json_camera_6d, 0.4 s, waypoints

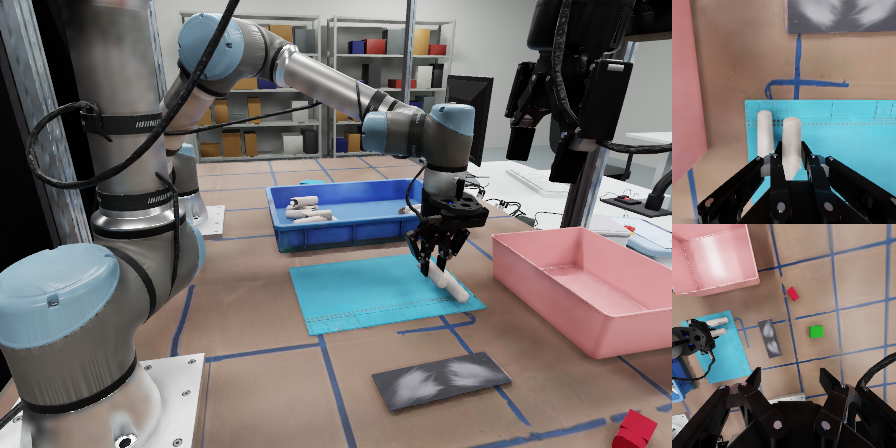R 203 -51 393, -8 92 37, 1 37 -93, 87. L 200 94 801, -2 92 40, -97 9 -24, 30. Camera 448, 1 -93 -37
{"right": {"position": [0.203, -0.051, 0.393], "rotation": [0.997, 0.068, 0.040, 0.012, 0.375, -0.927], "gripper": 0.087}, "left": {"position": [0.200, 0.094, 0.801], "rotation": [0.253, 0.390, -0.885, -0.967, 0.086, -0.238], "gripper": 0.030}}

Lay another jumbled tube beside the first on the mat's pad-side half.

{"right": {"position": [0.203, -0.052, 0.393], "rotation": [0.997, 0.068, 0.041, 0.012, 0.375, -0.927], "gripper": 0.087}, "left": {"position": [0.200, 0.117, 0.810], "rotation": [0.250, 0.390, -0.886, -0.968, 0.085, -0.236], "gripper": 0.000}}
